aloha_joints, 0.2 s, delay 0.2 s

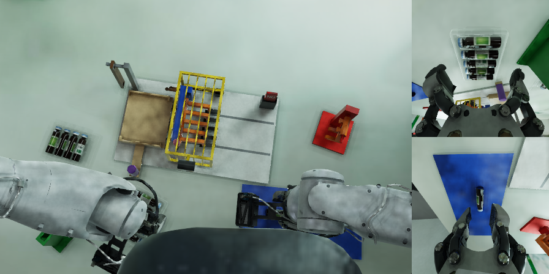R joints -11 -33 -17 -126 -33 -8 67, 247 -169 60, 1 10 -99, 100 -9 0, 39. L joints -15 -60 53 -121 141 -41 16, 237 166 36, 0 0 -100, 45 89 0, 115. Camera 183 5 1028, 24 0 -97, 0 -100 0
[-0.261, -1.048, 0.918, -2.107, 2.463, -0.720, 0.282, 0.96, -0.192, -0.572, -0.296, -2.192, -0.574, -0.137, 1.165, 0.32]

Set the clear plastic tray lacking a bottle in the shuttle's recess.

[-0.407, -0.873, 0.808, -2.039, 2.060, -0.849, 0.266, 0.97, -0.192, -0.572, -0.296, -2.192, -0.574, -0.137, 1.165, 0.33]
